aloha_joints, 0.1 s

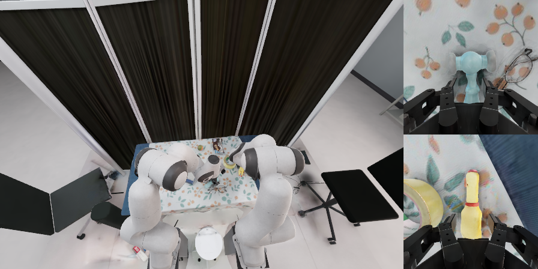R joints 5 20 -10 -144 33 164 -53, 453 -308 24, 5 9 -99, -46 -88 -11, 55. L joints -16 23 -21 -141 24 160 -48, 356 -58 23, 0 0 -100, -82 -57 0, 42. Camera -95 15 1133, 64 -1 -77, -3 -100 -2
[-0.285, 0.396, -0.362, -2.456, 0.415, 2.801, -0.833, 0.50, 0.087, 0.345, -0.167, -2.520, 0.575, 2.861, -0.930, 0.64]

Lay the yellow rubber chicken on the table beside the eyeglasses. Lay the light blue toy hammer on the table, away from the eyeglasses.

[-0.283, 0.383, -0.365, -2.466, 0.413, 2.799, -0.831, 0.49, 0.087, 0.334, -0.167, -2.531, 0.574, 2.857, -0.930, 0.65]
